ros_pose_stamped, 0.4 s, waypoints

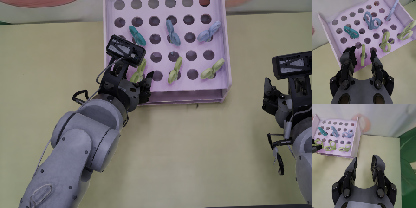R 447 -189 233, 80 14 -59, 17 -99 0, 42. L 496 83 146, 73 -34 -60, -42 -91 0, 42. Camera 186 46 1037, 26 0 -97, 0 -100 0
right_pose: {position: {x: 0.4475, y: -0.1886, z: 0.2328}, orientation: {x: -0.888, y: -0.076, z: -0.452, w: 0.041}}
right_gripper: {position: 0.0417}
left_pose: {position: {x: 0.4959, y: 0.0828, z: 0.1465}, orientation: {x: 0.874, y: -0.192, z: 0.437, w: 0.096}}
left_gripper: {position: 0.0417}

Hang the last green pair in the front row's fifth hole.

right_pose: {position: {x: 0.4474, y: -0.1885, z: 0.2330}, orientation: {x: -0.888, y: -0.077, z: -0.452, w: 0.041}}
right_gripper: {position: 0.0421}
left_pose: {position: {x: 0.4885, y: 0.0861, z: 0.1891}, orientation: {x: 0.874, y: -0.192, z: 0.437, w: 0.096}}
left_gripper: {position: 0.0421}
